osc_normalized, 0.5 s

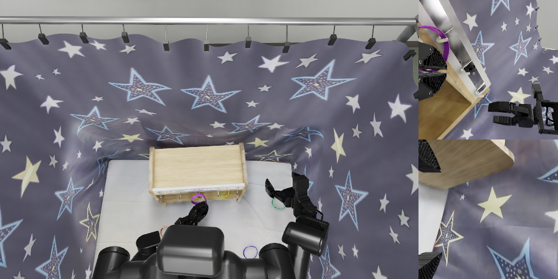R 362 -339 336, 77 21 -61, 24 -97 -3, 105. L 251 -24 291, 65 -65 40, -30 -70 -65, 4. Camera 65 -43 1498, 37 -1 -93, -2 -100 0

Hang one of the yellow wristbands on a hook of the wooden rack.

[0.000, 0.000, 0.000, 0.000, 0.000, 0.000, -1.00, 0.007, 0.006, 0.003, 0.005, -0.010, 0.004, 0.63]
